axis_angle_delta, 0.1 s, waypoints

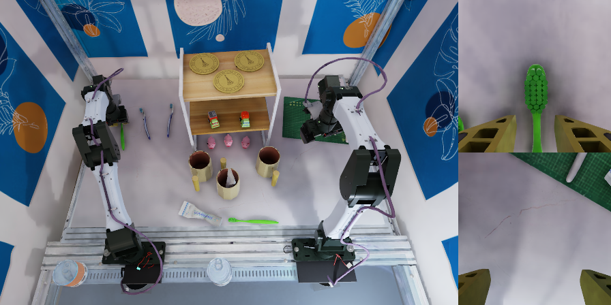R 355 -314 162, 13 -1 -99, 31 -95 5, 67. L 534 457 19, 19 5 -98, 22 -97 0, 27. Camera -164 -7 960, 50 0 -87, -2 -100 -1

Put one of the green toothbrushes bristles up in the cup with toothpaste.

right position: 0.0 0.1 0.0; rotation: 0.79 -0.56 -0.24 0.3; gripper: 6.7
left position: -0.3 -0.2 -2.2; rotation: -0.44 0.88 -0.15 1.7; gripper: 0.0
